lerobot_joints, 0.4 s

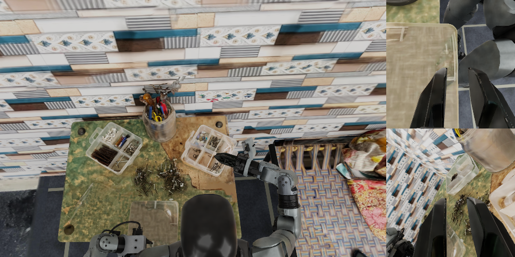R joints -39 -33 -10 -2 84 69 18, 314 -51 187, 42 89 -15, 51 -37 -78, 18. L joints 43 63 16 -15 -15 -30 -68, 56 180 44, -4 -74 -67, -100 6 0, 20. Camera -38 52 1095, 45 -2 -89, -3 -100 1
{"right_j1.pos": -39.3, "right_j2.pos": -32.8, "right_j3.pos": -9.8, "right_j4.pos": -2.2, "right_j5.pos": 84.0, "right_j6.pos": 68.5, "right_j7.pos": 18.4, "right_grip.pos": 22, "left_j1.pos": 43.0, "left_j2.pos": 63.4, "left_j3.pos": 15.5, "left_j4.pos": -15.0, "left_j5.pos": -14.8, "left_j6.pos": -29.9, "left_j7.pos": -68.4, "left_grip.pos": 25}

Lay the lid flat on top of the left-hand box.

{"right_j1.pos": -39.3, "right_j2.pos": -32.8, "right_j3.pos": -9.8, "right_j4.pos": -2.2, "right_j5.pos": 84.0, "right_j6.pos": 68.5, "right_j7.pos": 18.4, "right_grip.pos": 22, "left_j1.pos": 38.6, "left_j2.pos": 61.7, "left_j3.pos": 11.2, "left_j4.pos": -9.6, "left_j5.pos": -12.5, "left_j6.pos": -32.6, "left_j7.pos": -68.5, "left_grip.pos": 25}
